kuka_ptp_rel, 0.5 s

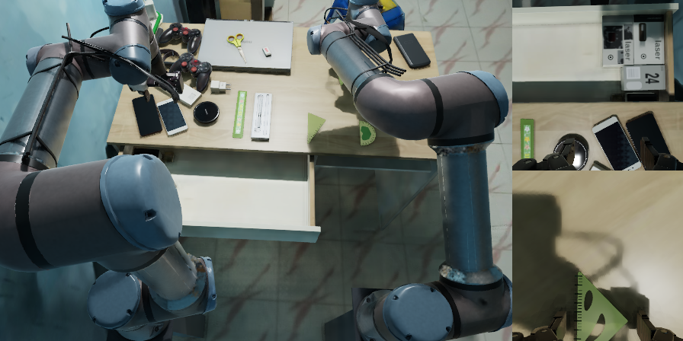R joints -77 -144 -57 -69 90 52, 817 -249 9, 0 0 -100, 61 79 0, 75. L joints -76 -94 -104 -73 90 16, 520 300 213, 0 0 -100, 3 100 0, 72. Camera -84 -6 997, 45 4 -89, 5 -100 -2

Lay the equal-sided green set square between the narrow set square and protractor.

R: PTP_REL {A1 0.02, A2 0.21, A3 0.11, A4 -0.24, A5 0.00, A6 0.01}
R: GRIP(75.2)
L: GRIP(72.4)
